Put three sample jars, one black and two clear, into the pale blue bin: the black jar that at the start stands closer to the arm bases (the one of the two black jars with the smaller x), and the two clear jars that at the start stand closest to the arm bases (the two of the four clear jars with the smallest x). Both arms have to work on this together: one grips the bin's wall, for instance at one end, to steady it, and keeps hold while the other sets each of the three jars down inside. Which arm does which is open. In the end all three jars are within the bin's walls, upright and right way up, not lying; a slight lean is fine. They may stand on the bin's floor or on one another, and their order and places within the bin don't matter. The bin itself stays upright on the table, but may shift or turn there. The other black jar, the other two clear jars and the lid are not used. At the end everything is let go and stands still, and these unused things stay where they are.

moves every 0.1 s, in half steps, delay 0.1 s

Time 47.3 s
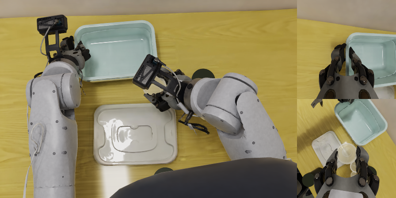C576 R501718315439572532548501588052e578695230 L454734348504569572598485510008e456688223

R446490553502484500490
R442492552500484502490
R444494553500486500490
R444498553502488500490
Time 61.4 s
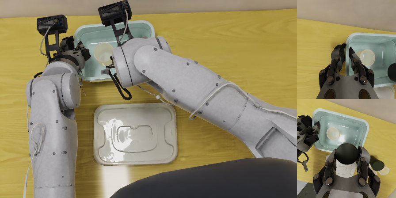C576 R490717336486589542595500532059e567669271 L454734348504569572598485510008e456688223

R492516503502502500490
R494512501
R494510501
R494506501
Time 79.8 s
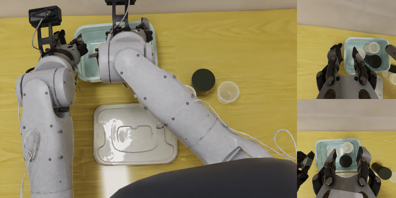C576 R490714351497576564600500504064e549676258 L454720346504569572598485510029e456689222

hold
hold
hold
hold
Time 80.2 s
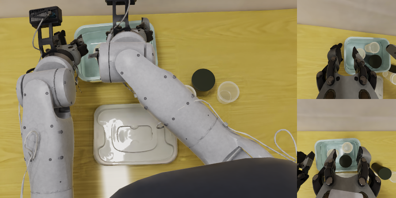C576 R490714351497576564600500504064e549676258 L454720346504569572598485510029e456689222

hold
hold
hold
hold
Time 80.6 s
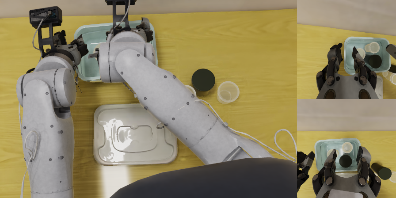C576 R490714351497576564600500504064e549676258 L454720346504569572598485510029e456689222

hold
hold
hold
hold
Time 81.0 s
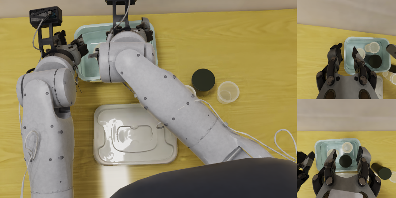C576 R490714351497576564600500504064e549676258 L454720346504569572598485510029e456689222

done
